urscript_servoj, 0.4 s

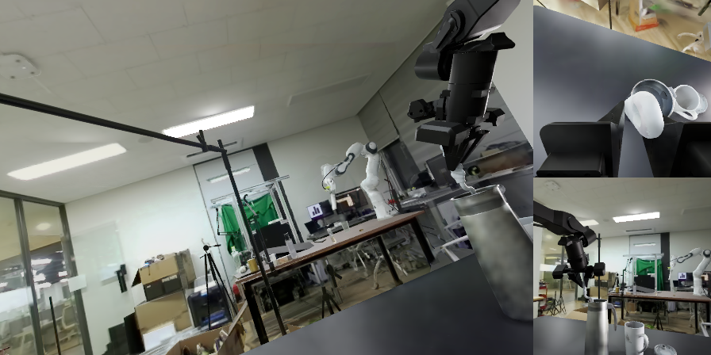R joints 0 113 114 -55 -12 -23, 506 32 295, 57 20 -80, 43 -90 7, 11. Camera 19 386 292, 98 -3 20, 4 -94 -34
servoj([-0.0078, 1.9734, 1.9827, -0.9552, -0.2108, -0.4050])
rq_move(223)

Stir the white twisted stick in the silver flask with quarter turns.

servoj([-0.0538, 2.0321, 2.0957, -1.0890, -0.3383, -0.6802])
rq_move(255)
